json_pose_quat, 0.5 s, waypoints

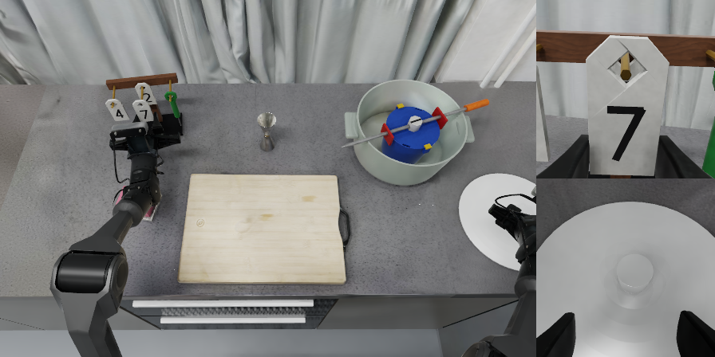R 317 -543 110, 56 -44 -70, -61 -79 0, 62. L 586 305 122, 99 13 -7, 13 -99 -1, 36. Camera 3 -2 870, 48 1 -87, 0 -100 -1
{"right": {"position": [0.317, -0.543, 0.110], "rotation": [0.126, 0.872, -0.298, 0.366], "gripper": 0.062}, "left": {"position": [0.586, 0.305, 0.122], "rotation": [0.046, -0.730, -0.045, -0.680], "gripper": 0.036}}

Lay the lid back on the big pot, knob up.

{"right": {"position": [0.314, -0.547, 0.105], "rotation": [0.125, 0.874, -0.303, 0.360]}, "left": {"position": [0.551, 0.204, 0.134], "rotation": [-0.066, -0.699, 0.058, -0.710], "gripper": 0.031}}
